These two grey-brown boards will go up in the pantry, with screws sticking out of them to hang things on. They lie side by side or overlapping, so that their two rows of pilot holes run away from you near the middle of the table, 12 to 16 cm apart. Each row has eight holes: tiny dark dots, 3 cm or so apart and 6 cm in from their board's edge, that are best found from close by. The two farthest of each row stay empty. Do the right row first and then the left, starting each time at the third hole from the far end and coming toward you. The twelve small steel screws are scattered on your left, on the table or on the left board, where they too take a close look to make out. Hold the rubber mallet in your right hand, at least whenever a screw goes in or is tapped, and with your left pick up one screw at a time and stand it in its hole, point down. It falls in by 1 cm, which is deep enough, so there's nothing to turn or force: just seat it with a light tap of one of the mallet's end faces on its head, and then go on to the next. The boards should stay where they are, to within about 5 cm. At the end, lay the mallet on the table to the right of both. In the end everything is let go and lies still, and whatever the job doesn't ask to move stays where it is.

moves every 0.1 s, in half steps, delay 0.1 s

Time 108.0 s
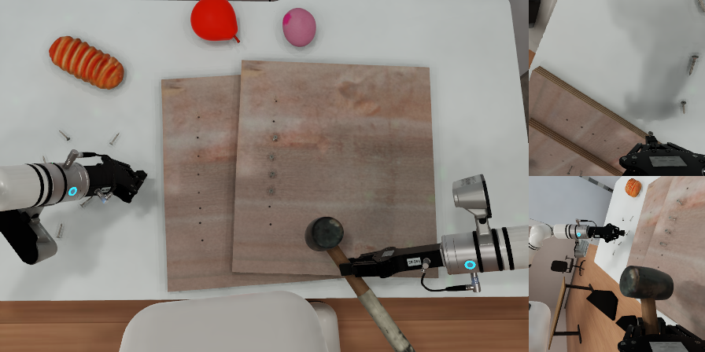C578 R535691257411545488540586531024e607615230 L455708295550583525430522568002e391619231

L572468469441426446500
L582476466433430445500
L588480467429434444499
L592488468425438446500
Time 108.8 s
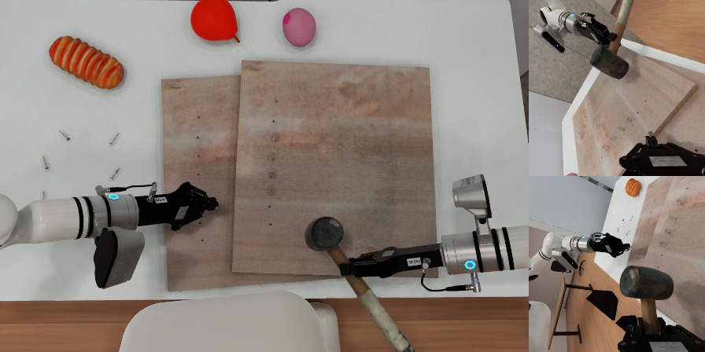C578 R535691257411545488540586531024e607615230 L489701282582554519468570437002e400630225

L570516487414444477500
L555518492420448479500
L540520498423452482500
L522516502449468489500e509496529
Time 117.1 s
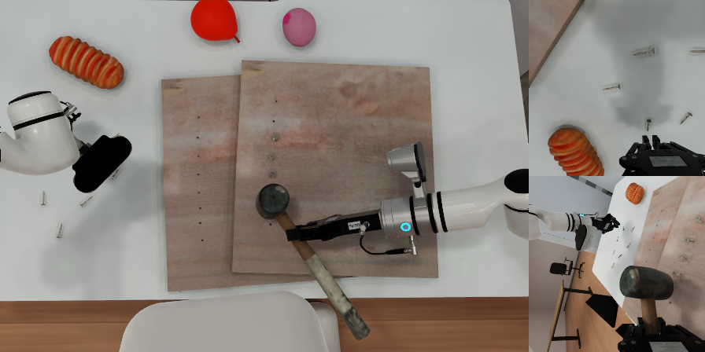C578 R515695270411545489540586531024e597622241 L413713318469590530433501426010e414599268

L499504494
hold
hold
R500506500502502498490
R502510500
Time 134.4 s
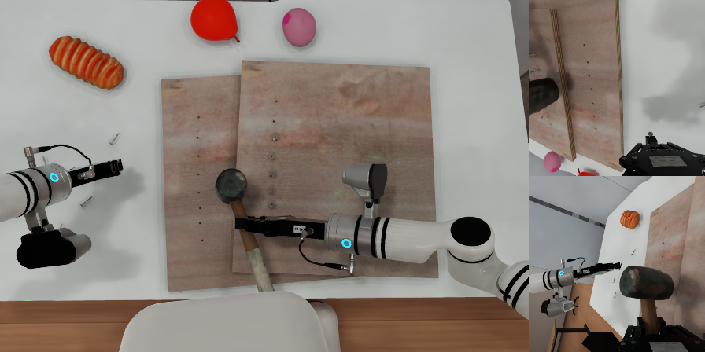C578 R495695275411544513546587520024e597627230 L445705301538583540413547486002e387615226

L565484493459424429500
L562492499455424431499
L564500503451428430500
L566506503449432428500
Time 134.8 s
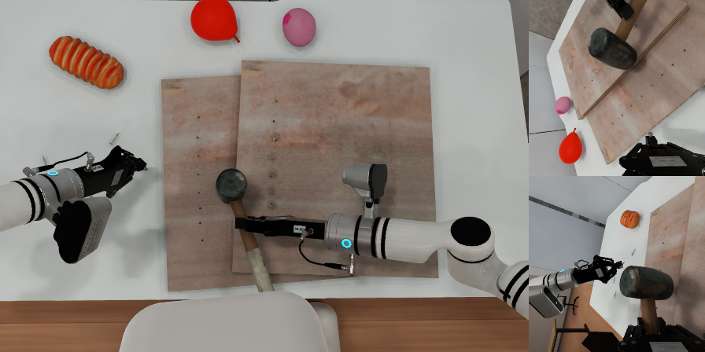C578 R495695275411544513546587520024e597627230 L457702300554573542467565431002e392624218

L562516505443434428499
L560522506441438427500
L551526509443446434500
L545528511444454438500
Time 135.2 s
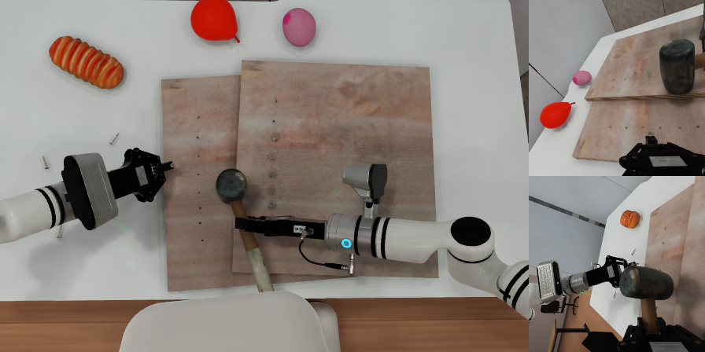C578 R495695275411544513546587520024e597627230 L467706301567560544532530410002e402633217

L531518511466472460500
L523510508486488480500
L511502507497496494500
L504500504e497496508
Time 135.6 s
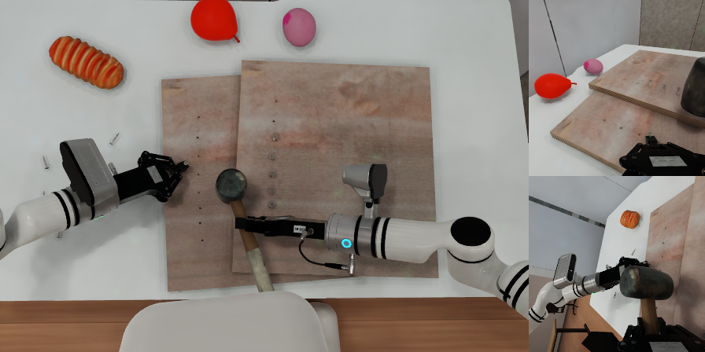C578 R495695275411544513546587520024e597627230 L472711302573552544551500414002e410637221

L502496504
L495498508
L495498508
L497498506
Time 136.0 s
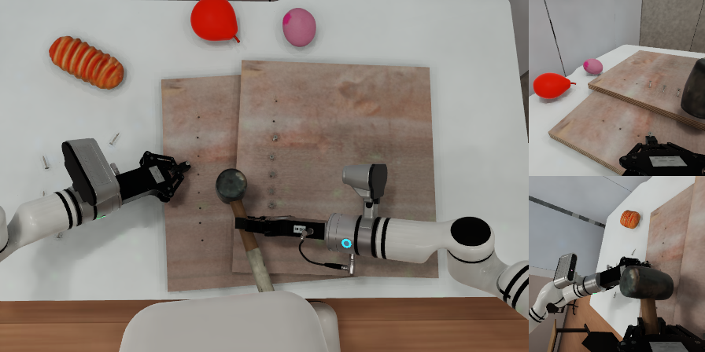C578 R495695275411544513546587520024e597627230 L473711302573552544552500414002e409637222

hold
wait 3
L507502509
L514502520
L522502524
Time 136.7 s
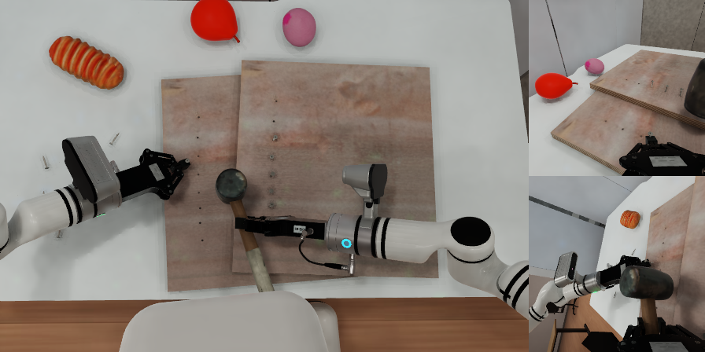C578 R495695275411544513546587520024e597627230 L473711303573552544552500414002e410637223

L521500526
L514502516
L507502507
L504506500
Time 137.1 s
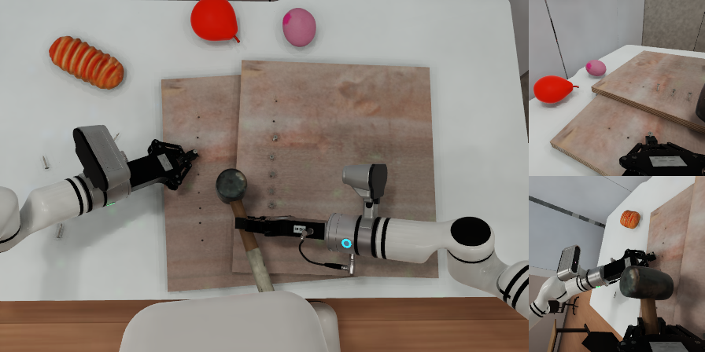C578 R495695275411544513546587520024e597627230 L476712307573552544552500414002e412637227

L504506498
L504502498
hold
hold
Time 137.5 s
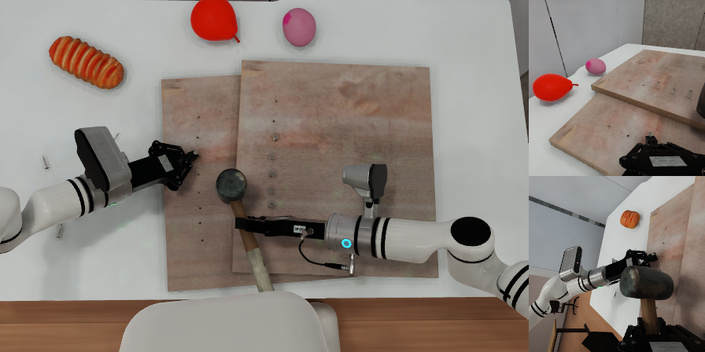C578 R495695275411544513546587520024e597627230 L476713307573552544552500414002e413637228

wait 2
L504498500
L504502500
L502506500
L500508500
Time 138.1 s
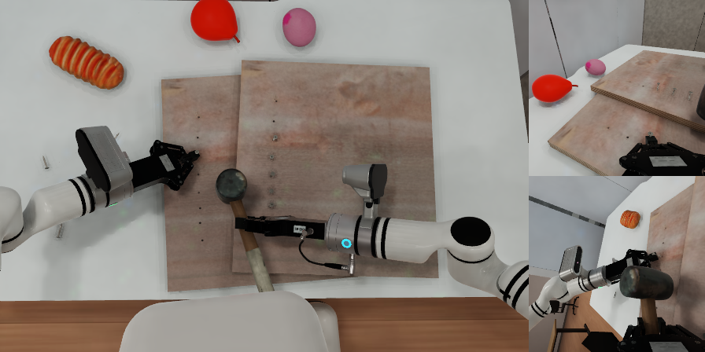C578 R495695275411544513546587520024e597627230 L477713307573552544552500414002e413637228

L500508500
L500504500
L500502498
hold
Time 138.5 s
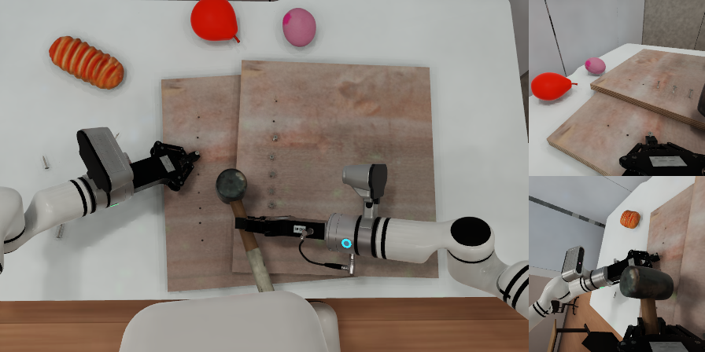C578 R495695275411544513546587520024e597627230 L477714307573552544552500414002e414638229

hold
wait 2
L500500500500502500517
L498500500500502500517
L494496497500500500513
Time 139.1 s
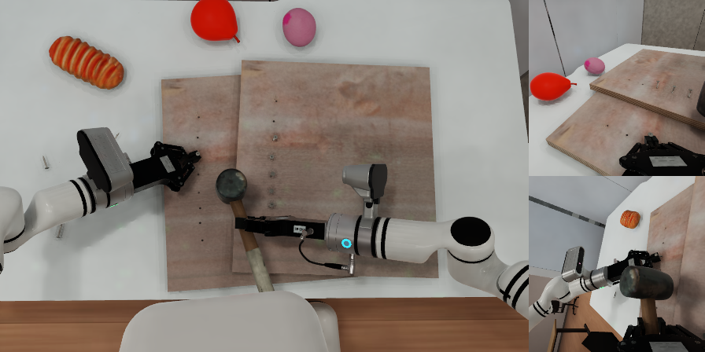C578 R495695275411544513546587520024e597627230 L477714307574552544551500414010e414638229

L486496495
L473488485
L464476480
L467480486504502504500
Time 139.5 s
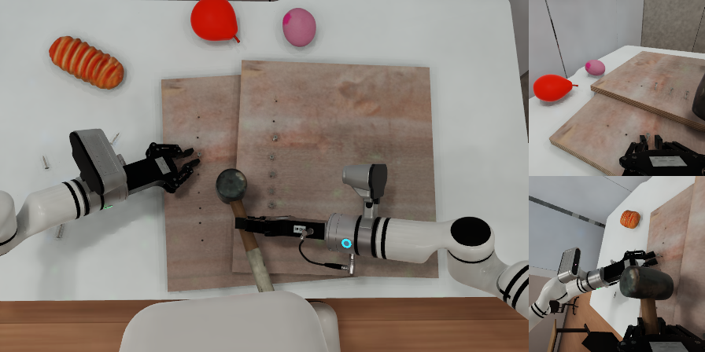C578 R495695275411544513546587520024e597627230 L474711305574551544551500414018e411637226

L476490495507506509500
L475484505527522531500
L467476511549538551500
L450476517560550565500
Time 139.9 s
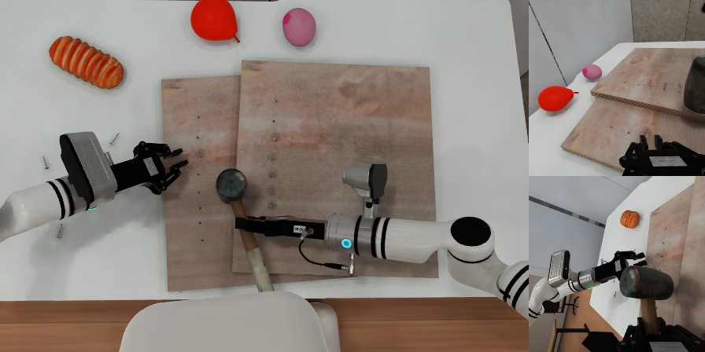C578 R495695275411544513546587520024e597627231 L470707305571556544540519410018e405634223

L438484518559554571500e435442521
R491500511 L433486525559562573500e440436536
R480502522 L426488530556566574500
R461502542 L428496533553568572493
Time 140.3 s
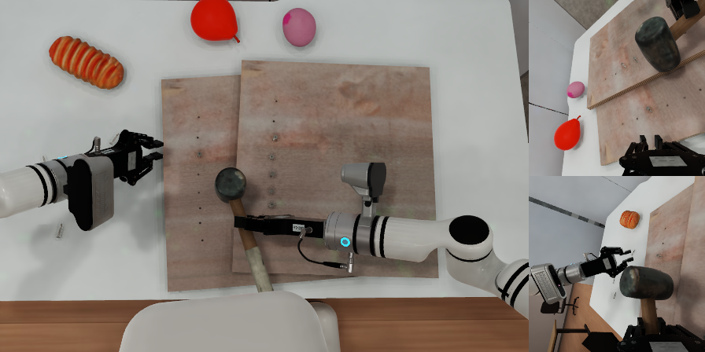C578 R494695276411544513546587520024e596627232 L459704308558569543482562424018e394624227

R448500553 L433502529547572571493
R446500555 L435510527541576571495
R451502547 L441514528539580570500
R460504536498498500490 L445520524533580568500
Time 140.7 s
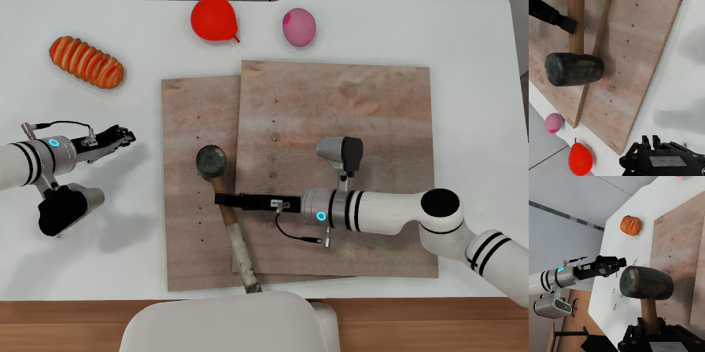C578 R486697285411545513546586520024e589629240 L446706312542581541420554474011e391616235

R465504530 L453524523529582567500
R473508523 L466524520524578561500
R480510516 L478526516518572554500
R487508507 L489518513511544533500
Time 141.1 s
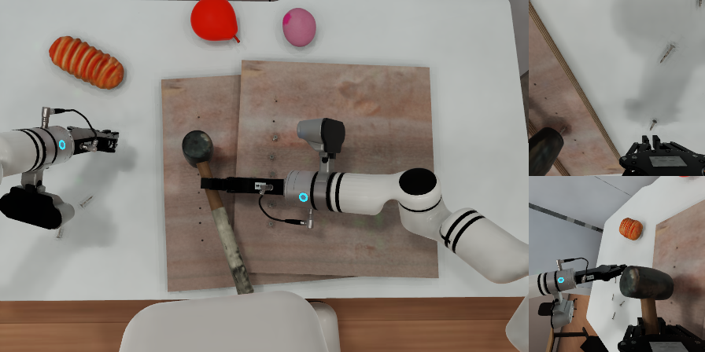C578 R481699291412545512547586520024e581630246 L438712315525589538407512534011e392611243

R491504505 L499510508504520517500
R496500502 L497506506501508506500
R498498502 L498502502
R498496504 L498500504
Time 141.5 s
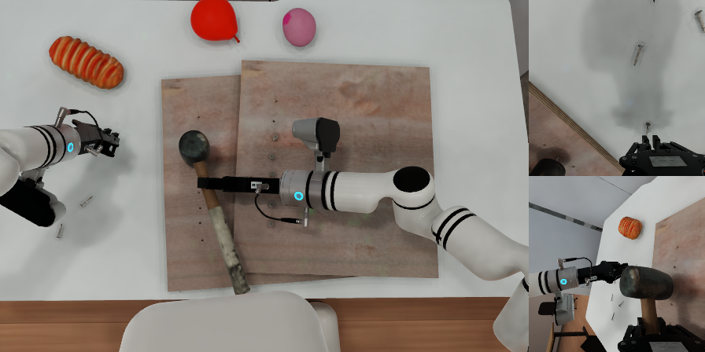C578 R479700291411545512546586519024e579631246 L438714316521590537413501549011e395611247

R498496504
R500496504 L496500504
R500498502
hold
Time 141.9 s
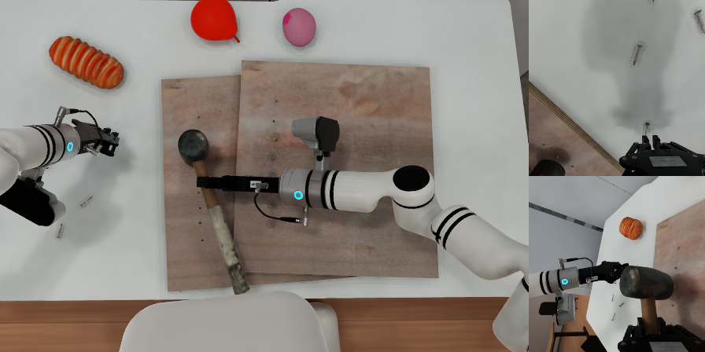C578 R479700292411545512546587520024e579631247 L437714316521590537413501549011e395611247

hold
R502506500
R504512500500500496490
R502514496
R502514496503498494490
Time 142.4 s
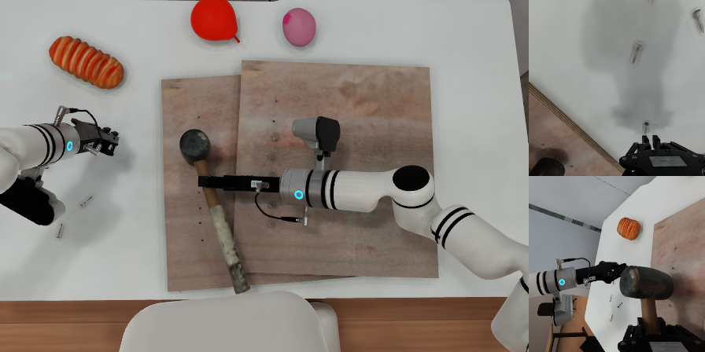C578 R480701292412545512547586519024e578631247 L437714316521590537413500549011e395611247

R504518496503500494490
R500500500500500500490
R500500500500500500490
hold
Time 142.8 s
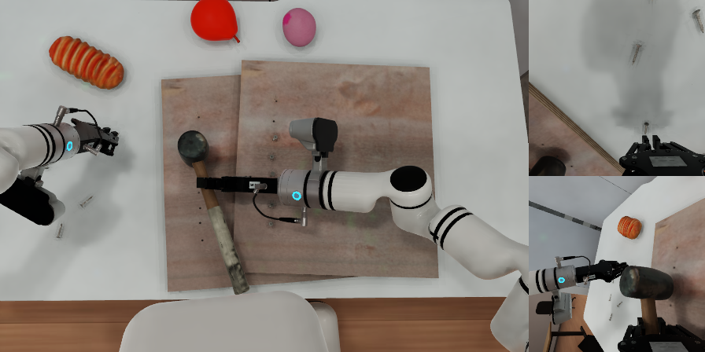C578 R479701292412546512547586520024e578631247 L437714316521590537413500549011e395611247

hold
R502490498500500504490
R502478500497500508490
R504482500
R504496500
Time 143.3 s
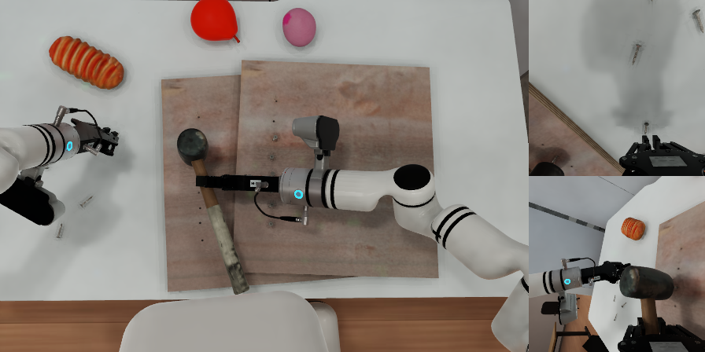C578 R479699292411543511545587520024e579631247 L437714316521591537413500549011e395611247

hold
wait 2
R502496496500498498490 L502508500
R505490494 L502518502
R518486482502494498490 L506522501
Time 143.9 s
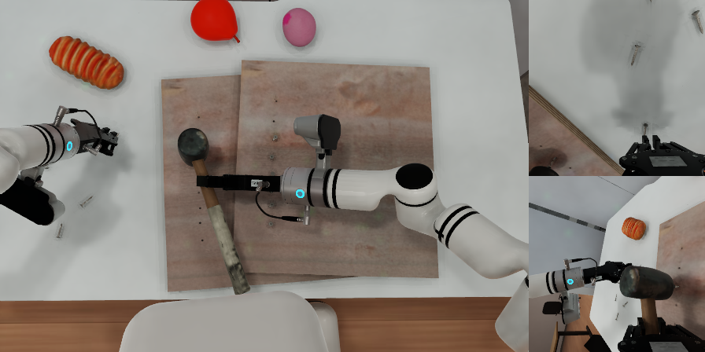C578 R479698291410543511545587519024e580631246 L437715316520591537413500549011e395611247

R529486469500492498490 L508522501
R545492451498492498490 L506518499
R554494441500494498490 L504516498
R566504427500494496490 L504510498
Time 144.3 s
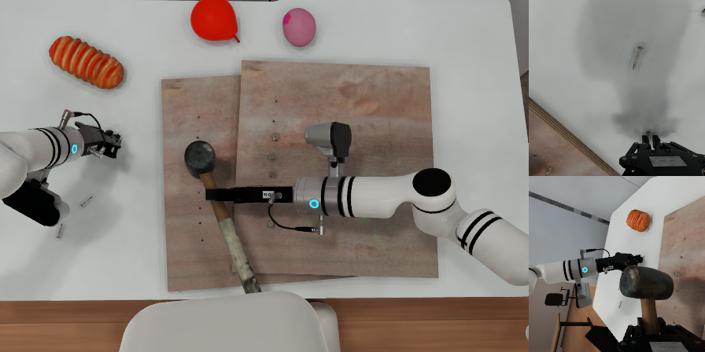C578 R485694284410543506544587522024e587628244 L437719316521591537413500549011e397614248

R573506421500494496490 L502506496
R563508432 L501508494500498500491
R548508447498498498490 L501508494500498500491
R525504472 L501506494
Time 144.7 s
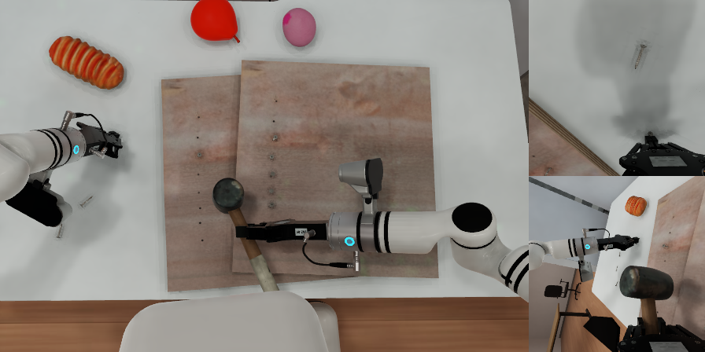C578 R496695270411545503544586524024e597625234 L437720317521590538412500548003e398614247

R509502489 L500506496
L500506496
L501506494
L501504494
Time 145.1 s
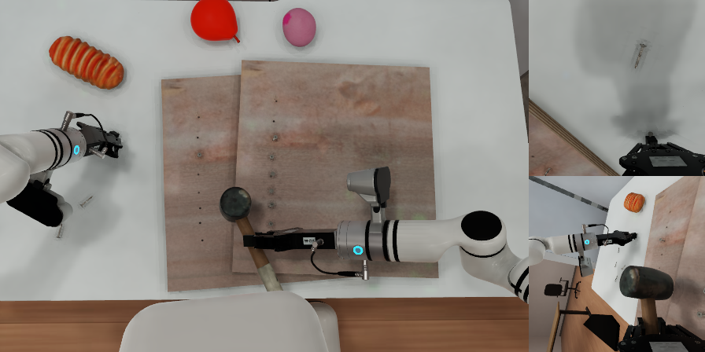C578 R498695268411545502544586524024e599625232 L437720317521590538412500548002e398614247

L501504494
L501506494
L501506494
L501496494
L501486494
L498478496498496498500
L496476504499492494500
L504462496493466473500
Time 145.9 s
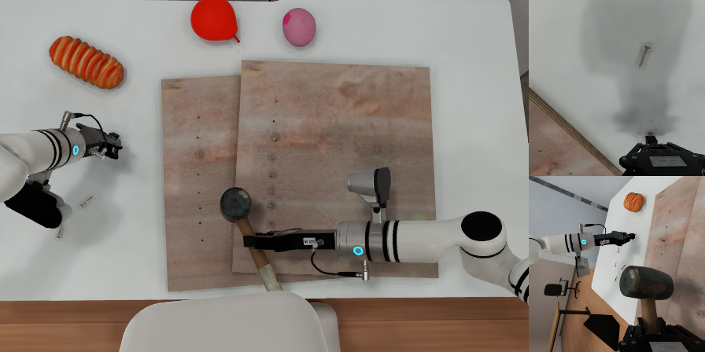C578 R499695268411545502544586524024e599625232 L438717316521590537411502546002e396613246

L513448491485440454499
L520448478476426443500
L528452467472422439500
L541464456467422436500
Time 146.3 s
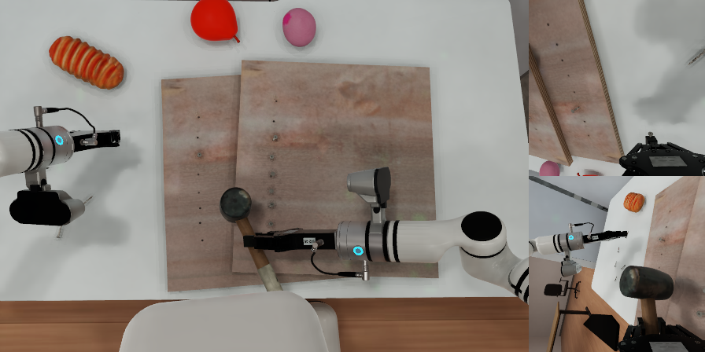C578 R499695268411545502544586524024e599625232 L443707313535585538407537502002e391612240

L545474453463424436499
L555484452457428435500
L562490450453430433500
L565500453447432434500
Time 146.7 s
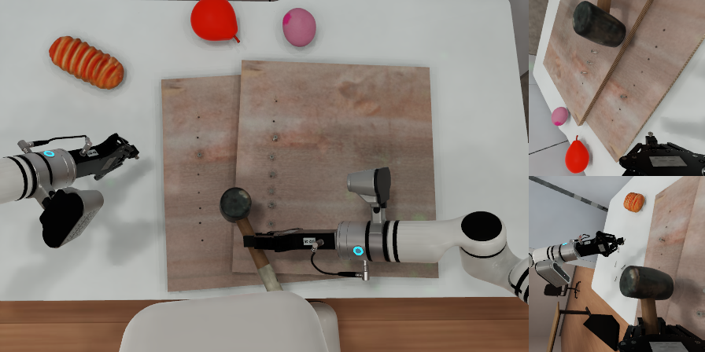C578 R499695268411545502544586524024e599625232 L453702304553576539448565444002e389617228

L565508455443436434500
L562518464441440433500
L558526468437442435499
L550530479436448439499e546542501
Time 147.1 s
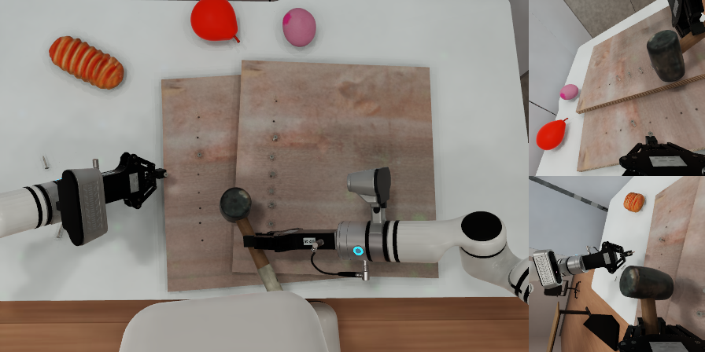C578 R499695268411545502544586524024e599625232 L465704296568563537510542410002e395626221

L543530491440456443500
L528522501463474466500
L524512505484490482500
L510504505495496493499
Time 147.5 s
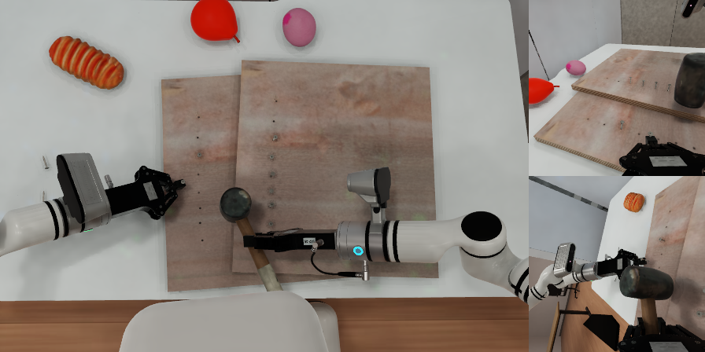C578 R499695268411545502544586524024e599625232 L472710293577553536541502409002e403633222

L504498504
L502496504
hold
L496502502
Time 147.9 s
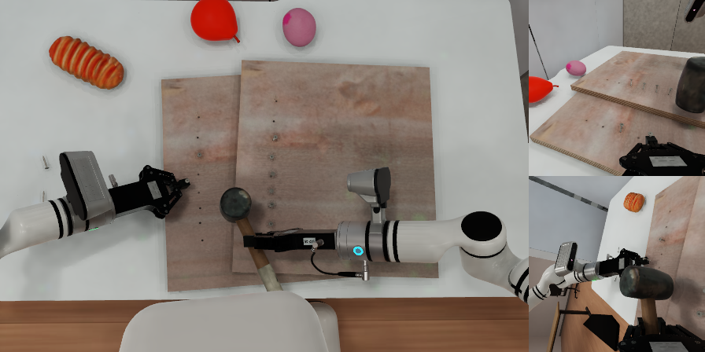C578 R499695268411545502544586524024e599625232 L473710294578551536542499409002e404633223

L496502502
L496502502
hold
hold
hold
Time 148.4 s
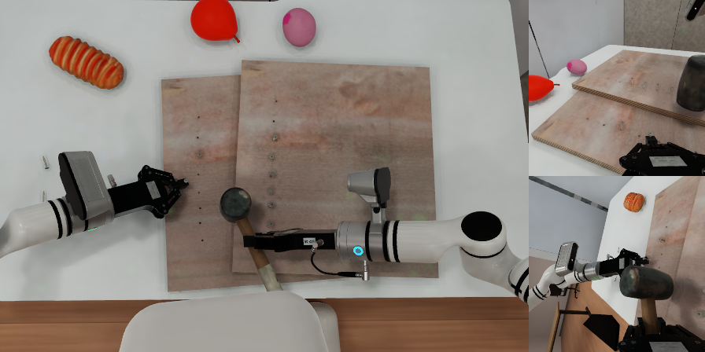C578 R499695268411545502544586524024e599625232 L473711294578552536542499409002e404634224

hold
L509500509
L516502518
L524502523
L524502525
L517502514
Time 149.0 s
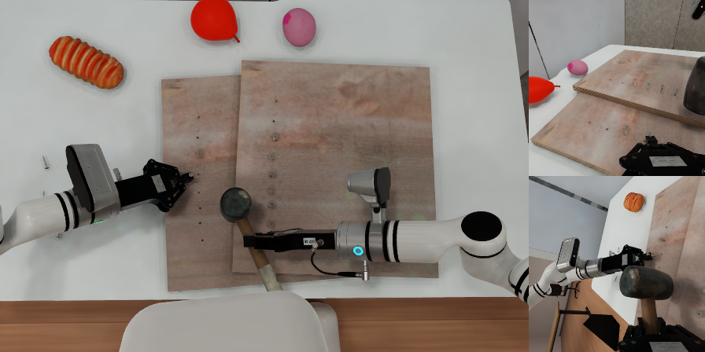C578 R499695268411545502544586524024e599625232 L475711297577552536542500409002e406634226

L510502505
L504506500
L502506500
L504502500
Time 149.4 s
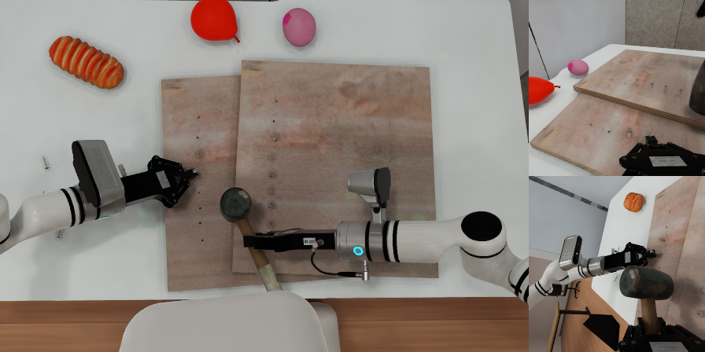C578 R499695268411545502544586524024e599625232 L476712298577552536542500409002e408634228

L504500500
L504498500
L504500498
L504498498
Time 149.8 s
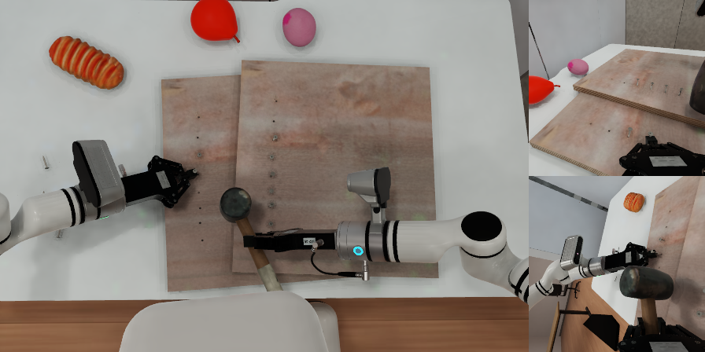C578 R499695268411545502544586524024e599625232 L476713299577552536542500409002e408635229

L504498498
hold
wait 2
L500502500
L500504500
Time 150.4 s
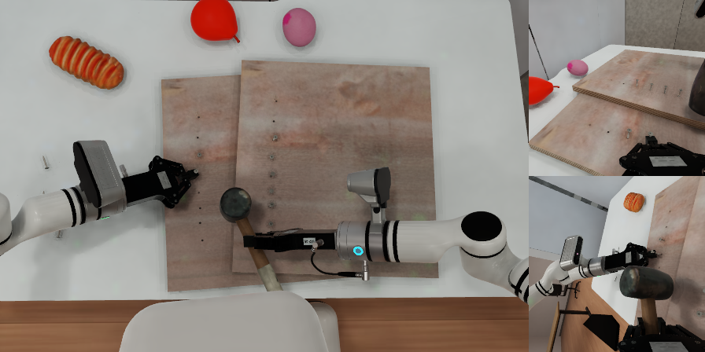C578 R499695268411545502544586524024e599625232 L477713298578552536542500409002e408635229

L500506500
L502504502
L502506500
L500506500
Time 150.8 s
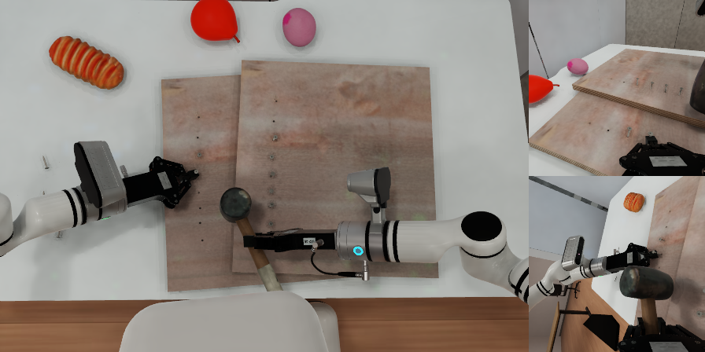C578 R499695268411545502544586524024e599625232 L477714298578552536542500409002e409635229

L500504500
hold
hold
hold
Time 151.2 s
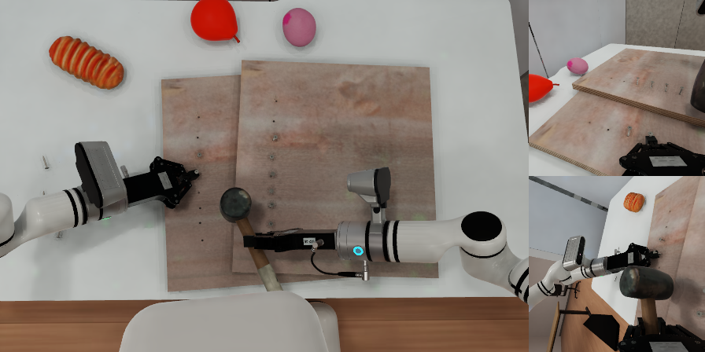C578 R499695268411545502544586524024e599625232 L477714298578552536542499409002e410635229

L500500500500502500516
L498498500500500500516
L492496497500500500513
L486496495
L473484489
